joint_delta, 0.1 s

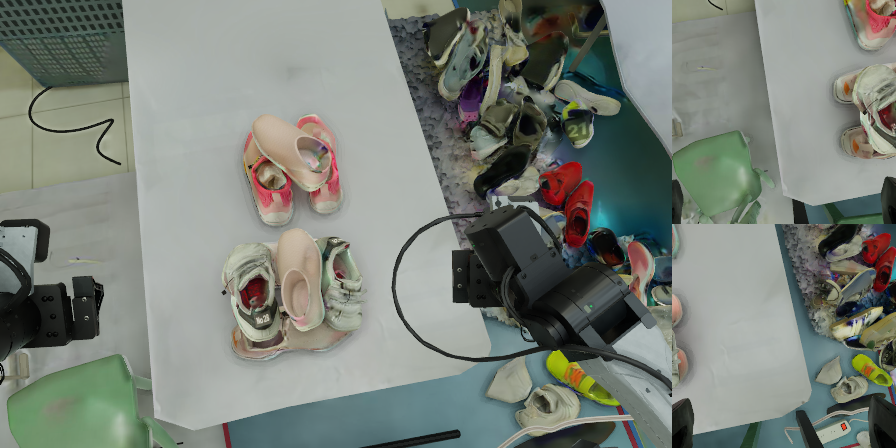R joints 30 80 82 -70 18 29, 290 -198 347, 47 -7 -88, -6 -100 5, 87. L joints 13 75 98 -83 6 12, 271 353 425, 50 0 -87, -1 -100 -1, 97. Camera 98 32 1052, 35 -3 -93, -7 -100 0

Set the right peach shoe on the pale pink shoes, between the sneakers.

R429458511475439409501 L500500500500500500501
